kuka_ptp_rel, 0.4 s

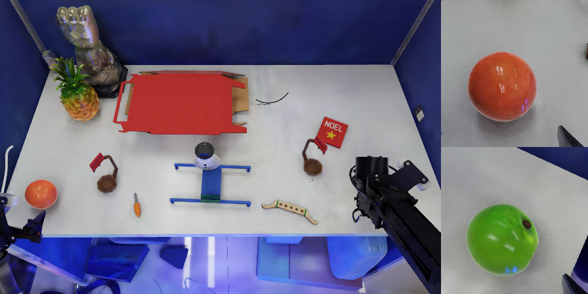R joints -6 79 43 -23 35 47, 298 -439 88, 32 -63 -71, -89 -46 0, 88. L joints 44 84 35 2 44 40, 321 448 77, 82 -16 -55, -22 -97 -4, 85. Camera 4 -4 846, 52 -4 -85, -7 -100 0

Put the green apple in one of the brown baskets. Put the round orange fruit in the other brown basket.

R: GRIP(89.0)
L: PTP_REL {A1 1.32, A2 2.27, A3 -0.88, A4 3.25, A5 2.18, A6 -1.22}
L: GRIP(86.0)
